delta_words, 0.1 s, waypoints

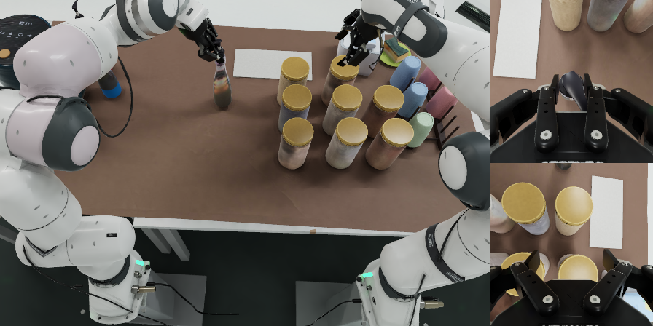R 275 816 765, -41 90 12, 1 -13 99, 88. L -71 838 772, 49 87 0, 0 -1 -100, 34. Camera 1077, 0 90 44, 100 0 0

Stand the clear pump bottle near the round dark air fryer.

R right 0 tipaway 0 L left 51 up 29 away 14 ccw 15 tipright 1 close 34
